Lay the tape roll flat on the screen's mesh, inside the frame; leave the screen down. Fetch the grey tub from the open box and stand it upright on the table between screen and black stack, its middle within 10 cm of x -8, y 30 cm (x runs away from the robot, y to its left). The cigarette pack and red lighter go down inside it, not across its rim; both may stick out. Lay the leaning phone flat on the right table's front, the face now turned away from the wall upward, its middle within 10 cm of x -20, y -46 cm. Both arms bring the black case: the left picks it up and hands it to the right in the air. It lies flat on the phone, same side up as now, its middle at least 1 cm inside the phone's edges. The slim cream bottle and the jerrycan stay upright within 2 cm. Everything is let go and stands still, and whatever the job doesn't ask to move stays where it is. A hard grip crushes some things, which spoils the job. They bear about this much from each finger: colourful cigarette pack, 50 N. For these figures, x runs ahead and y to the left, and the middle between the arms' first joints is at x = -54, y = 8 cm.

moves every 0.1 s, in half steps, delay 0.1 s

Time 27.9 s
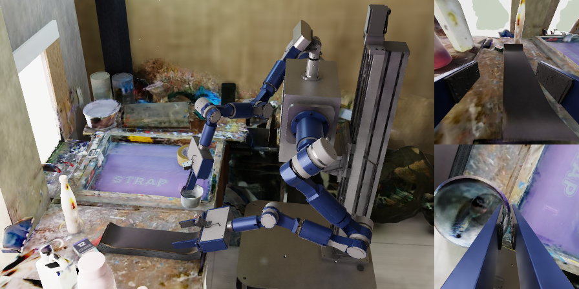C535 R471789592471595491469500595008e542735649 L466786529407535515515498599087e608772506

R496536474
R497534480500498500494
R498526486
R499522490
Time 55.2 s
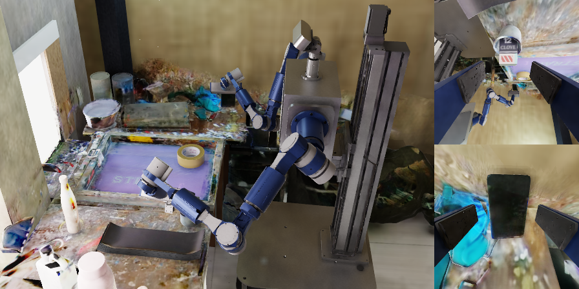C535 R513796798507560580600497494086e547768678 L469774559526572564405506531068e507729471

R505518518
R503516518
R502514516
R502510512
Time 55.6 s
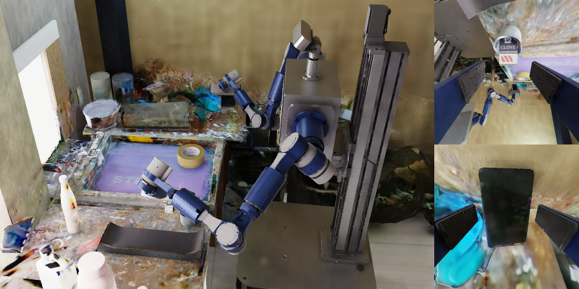C535 R514799802509559580600496491086e547769681 L469774559526572564405506531068e507729471

R501506508
R501506506
R501506508
R501508508
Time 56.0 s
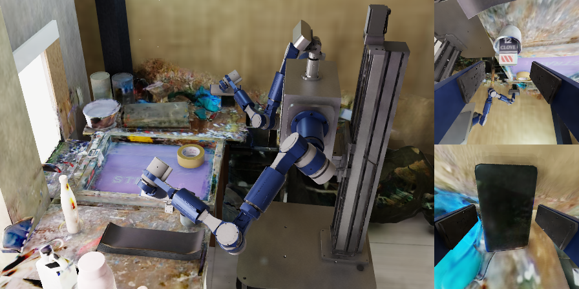C535 R514801803509559580600496491086e547770683 L469774559526572564405506531068e507729471

R501506508
R501506506
R501502504
hold
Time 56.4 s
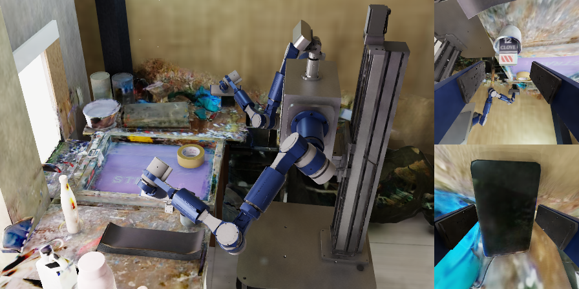C535 R514802805509559580600496491086e547770684 L469774559526572564405506531068e507729471

hold
hold
R500502500500500500469
R500502498500500500469
R500500500500500500480
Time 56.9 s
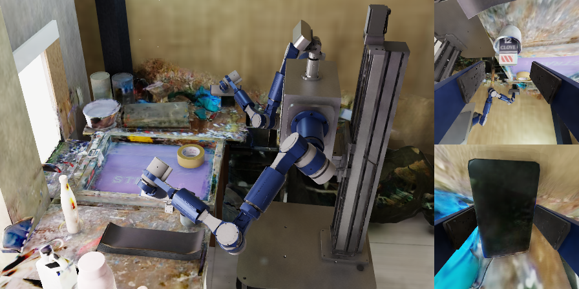C535 R514802805509559580600496491076e547770684 L469774559526572564405506531068e507729471

R500500500500500500480
R500500500500500500480
R498482486
R496462474
R496438470
R496420472
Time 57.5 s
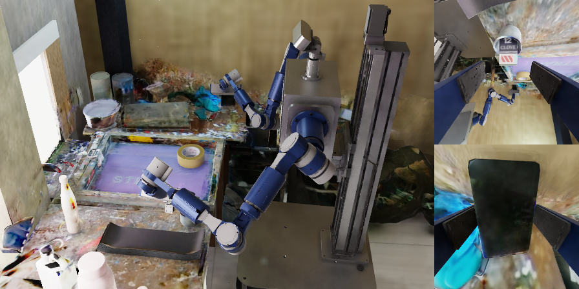C535 R514797801510560580600496491076e546769682 L469774559526572564405506531068e507729471

R498450484
R499486496
hold
hold
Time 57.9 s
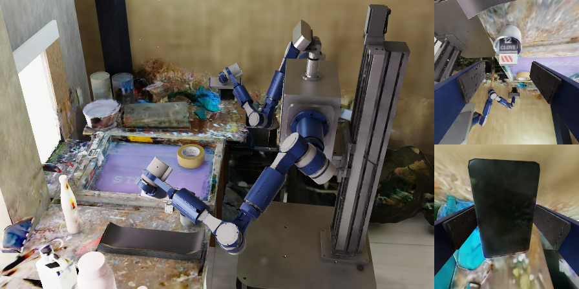C535 R513789798509559580600496492076e544766679 L469774559526572564405506531068e507729471

hold
hold
R504512483486500500490
R507526465470498502490
R508530456464498505490
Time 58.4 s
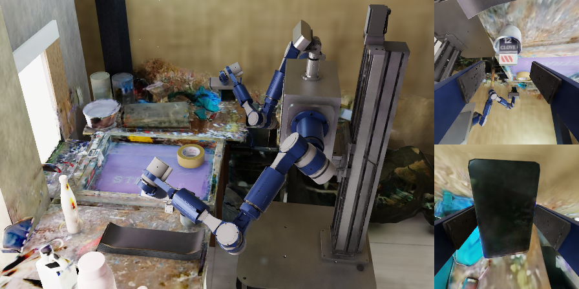C535 R514791796509565575600495492076e542764679 L469774559526572564405506531068e507729471

R508530456464500505490
R506528457466500505490
R506528459466498505490e486498528
R508528458464498505490e491506540
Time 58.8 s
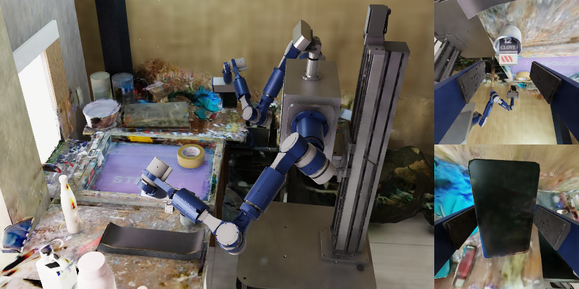C535 R516797788507581558600496494076e537760680 L469774559526572564405506531068e507729471

R509528460466500505490
R508528458466500505490
R508528456464498505490e499512549
R507528463468498504490e512524553
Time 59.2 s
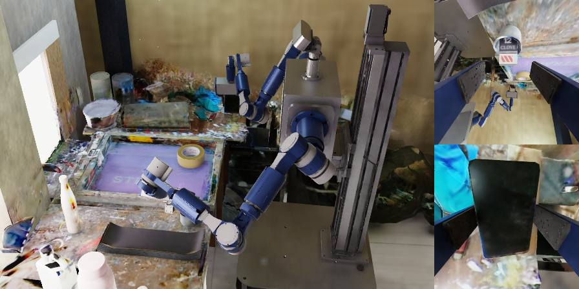C535 R518804778503594533600498496076e534760688 L469774559526572564405506531068e507729471

R508526473476498501490
R503520479482500503490
R500520486490500501490e526526525
R501520492e538538523
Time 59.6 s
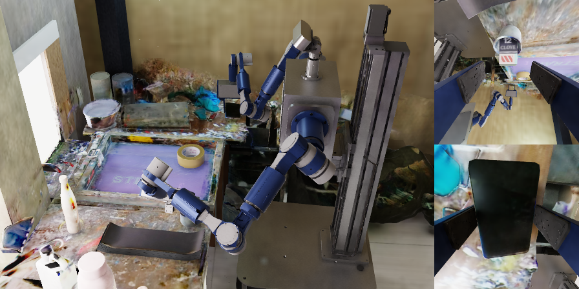C535 R519809772501599517600499497076e534762695 L469774559526572564405506531068e507729471

R504518497
R500514498
R499510496e522520515
R499510496e527524520
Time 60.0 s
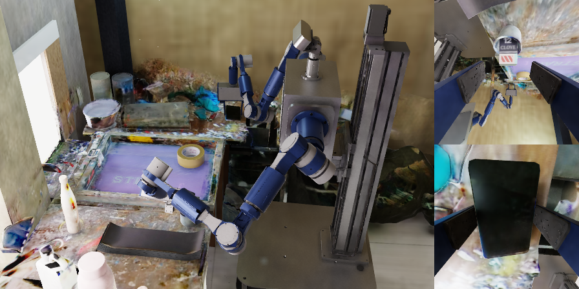C535 R520813771501599516600499497076e540768698 L469774559526572564405506531068e507729471

R502510500498500500490
R500510498
R499510496
R500506498e521514517
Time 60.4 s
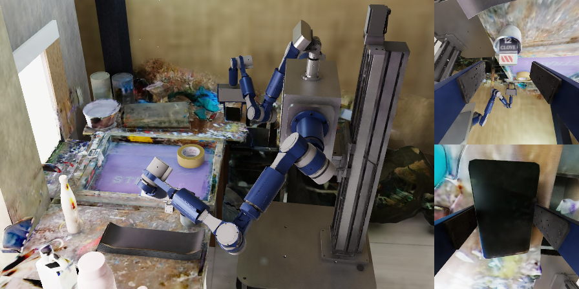C535 R520814770501599515600499497076e544771700 L469774559526572564405506531068e507729471

Re519514520
hold
hold
hold
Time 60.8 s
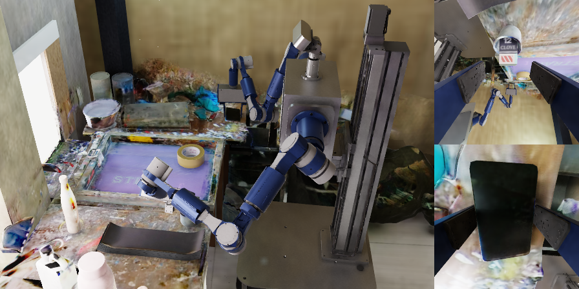C535 R520815770501599515600500496076e546772702 L469774559526572564405506531068e507729471

hold
R500500500500500500514
R500500500500500500511
R500500500500500500506
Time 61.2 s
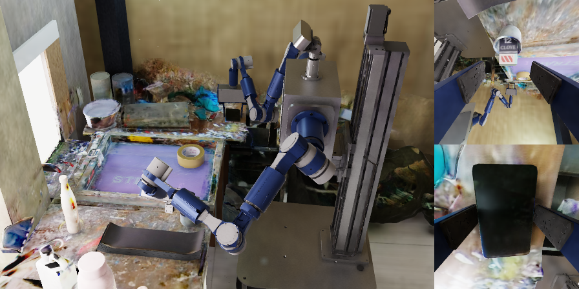C535 R520815770501599515600500497084e546772702 L469774559526572564405506531068e507729471

hold
hold
hold
R498470498
R497442496
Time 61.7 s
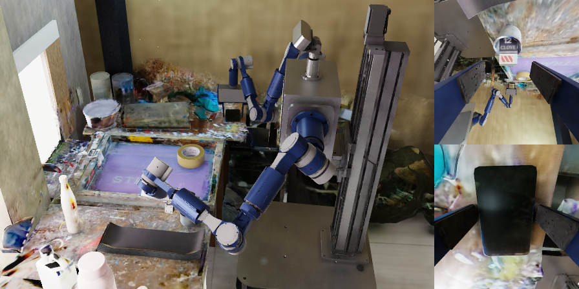C535 R520814770501599515600500497087e545772702 L469774559526572564405506531068e507729471

R493430491500500500478
R490432485500500500478e479484525
R493460491500500500491e490492518
R500488500
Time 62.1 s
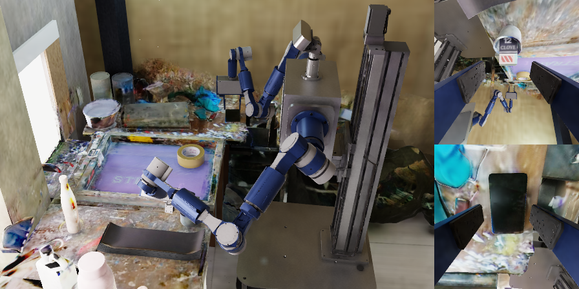C535 R518801768501599515600500497067e542769706 L469774559526572564405506531068e507729471

hold
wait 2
R494502501e499498504
R482506505494504503500e494494515
R469510510487508506500e486486532
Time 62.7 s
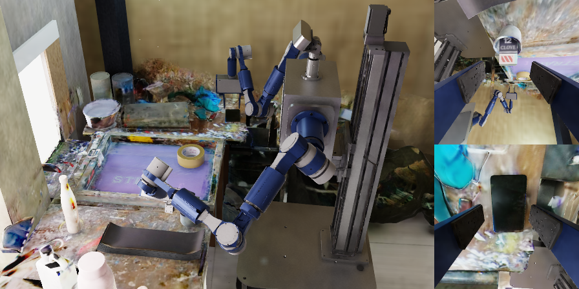C535 R517801768501599514600500496066e541768708 L469774559526572564405506531068e507729471

R456510514483510506500e482480545
R447510514478512505500e480474555
R445508512475514506500e478468560
R447502512475516506500e480464561
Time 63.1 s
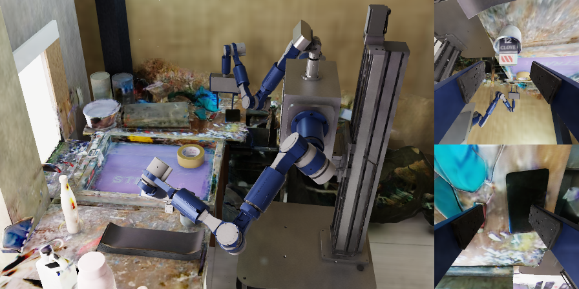C535 R508804770498600500599502488066e537764717 L469774559526572564405506531068e507729471

R453496509473518506500e482464561
R458492506474518504500e486464557
R466490503478514503500e489466548
R474490502482510503500e493474535
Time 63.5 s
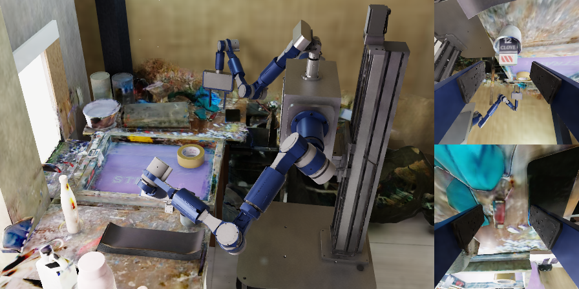C535 R499803771493598482597502474066e534757728 L469774559526572564405506531068e507729471

R484492500488506502500e495484523
R494496501e499494508
hold
hold
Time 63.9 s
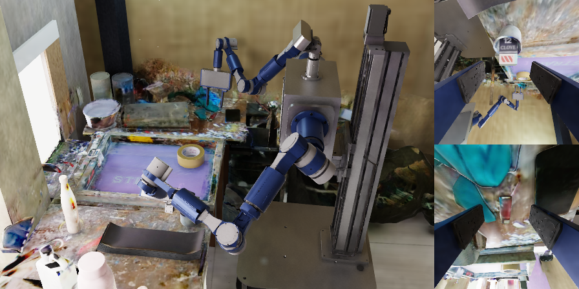C535 R496802771492597475596501471066e533754733 L469774559526572564405506531068e507729471

hold
hold
R495520493500502500483
R492536485500502500483
R494528487500500500492
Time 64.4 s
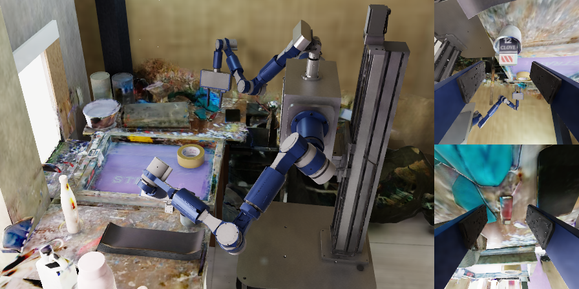C535 R495804770491596475595501470054e533754732 L469774559526572564405506531068e507729471

R497524490500500500491
R497524492500502500492
R497524492e514516500
R497518494e517514504
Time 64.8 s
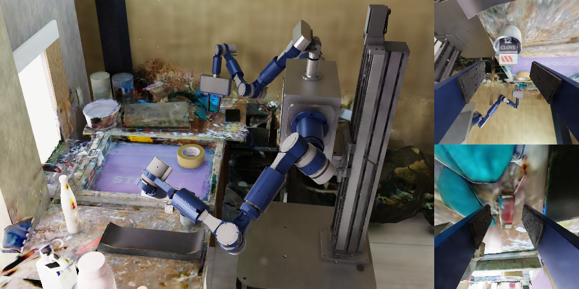C535 R494809769491596475595501469044e534756729 L469774559526572564405506531068e507729471

R499514496
R499512496
R500510498
R500510498
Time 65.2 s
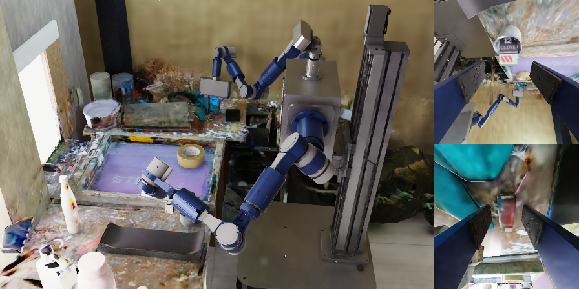C535 R494812768491596475595501469044e536759729 L469774559526572564405506531068e507729471

R498510498
R497510496
R500506498e511508507
Re509506509
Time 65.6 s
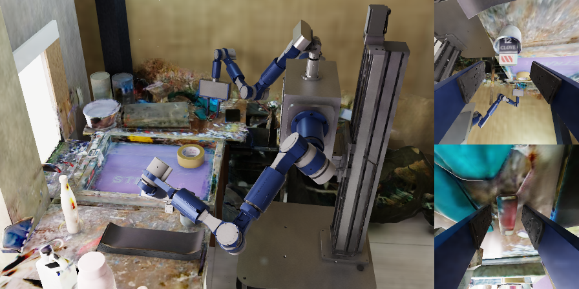C535 R493815767491596475595501469044e537759729 L469774559526572564405506531068e507729471

hold
hold
hold
R500500500500500500466
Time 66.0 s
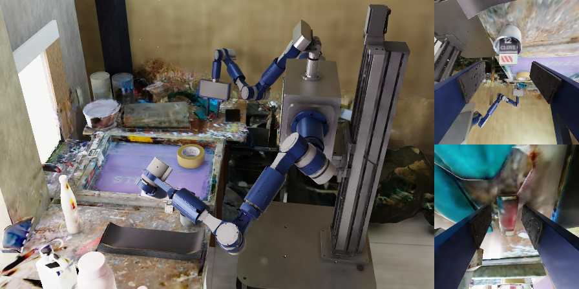C535 R493815767490596475595502469044e538760729 L469774559526572564405506531068e507729471

R500500500500500500466
R500502500500500500485
R500500500500500500485
R500500500500500500485
R500476500
R500450500502498500490
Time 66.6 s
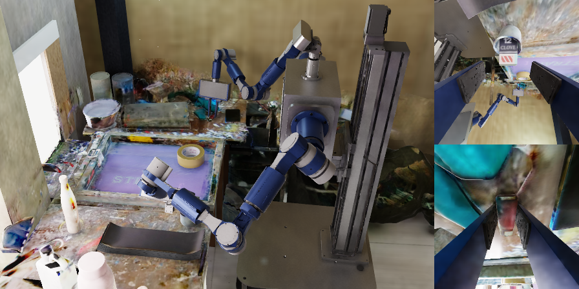C535 R494814767491596475595501469026e537760729 L469774559526572564405506531068e507729471

R503446495514496496490
R509452491523494495490
R508456485527492494490
R510458484531490492490
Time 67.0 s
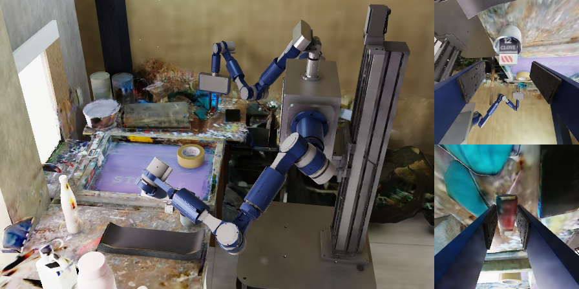C535 R495804766494599486596502473026e537760727 L469774559526572564405506531068e507729471

R510458484531490492490
R510456486531490492490
R510456486531490492490
R510458486531490492490
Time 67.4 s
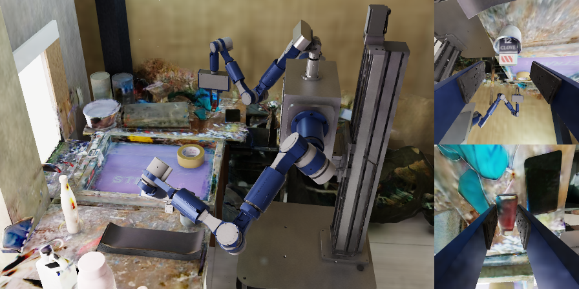C535 R497794763501600509598501480026e538762723 L469774559526572564405506531068e507729471

R507476493518496495490
R502494498
hold
hold
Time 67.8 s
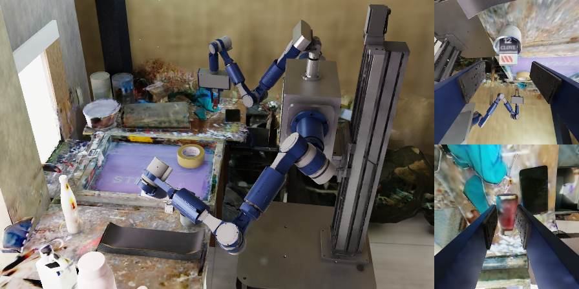C535 R498790761503598520599500483026e538763721 L469774559526572564405506531068e507729471

hold
R493500497502496500490e500500498
R478500487504486501490e499502492
R458502472505472503490e500502486
R437504452507458505490e499502480
R417502431509446507490e498502474
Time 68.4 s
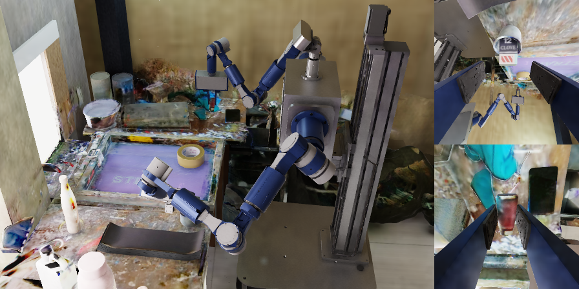C535 R492790758498597523600502497026e538764719 L469774559526572564405506531068e507729471

R402502407511436507490e497502468
R394500382511428508490e497502464
R392498352512420512490e498502460
R398496323510416515490e500502460
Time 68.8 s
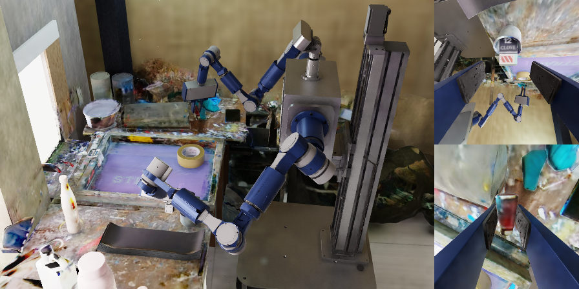C535 R473790740484595526592505539026e538764714 L469774559526572564405506531068e507729471

R412494294510412517490e500500458
R431490271509410519490e502500457
R457488254506410517490e500498460
R484484248507412519490e500496460
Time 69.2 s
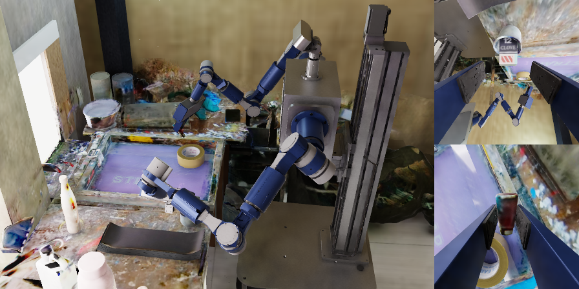C535 R454789698458590514549509587026e539765705 L469774559526572564405506531068e507729471

R513484248505414520490e503496463
R542484256505418520490e501496465
R565484275503422520490e502496469
R580488297502430516490e502496471
